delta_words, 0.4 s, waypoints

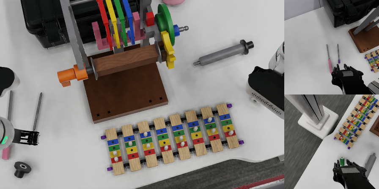R 261 782 284, 0 100 0, -77 0 64, 37. L -240 763 180, 2 98 18, 100 0 -10, 28. Camera 822, 0 94 34, 100 0 0

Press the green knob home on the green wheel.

R down 16 away 1 tipaway 0 open 1 L right 0 open 1
